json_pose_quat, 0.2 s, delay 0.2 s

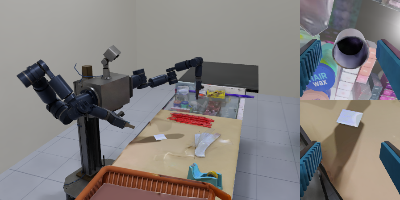R 435 -231 136, 35 76 -55, 91 -42 1, 54. L 434 711 29, 0 0 -100, 48 -88 0, 49. Base. Head 24 43. Camera 1294 -1353 799, -51 79 -34, 84 54 0
{"right": {"position": [0.435, -0.231, 0.136], "rotation": [0.255, -0.740, -0.475, -0.403], "gripper": 0.054}, "left": {"position": [0.434, 0.711, 0.029], "rotation": [0.001, 0.970, 0.245, -0.002], "gripper": 0.049}, "base": [0.000, 0.000, 0.000], "head": [0.420, 0.748]}

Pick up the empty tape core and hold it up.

{"right": {"rotation": [0.254, -0.740, -0.475, -0.403]}, "left": {"position": [0.434, 0.711, 0.028], "gripper": 0.012}, "head": [0.419, 0.748]}
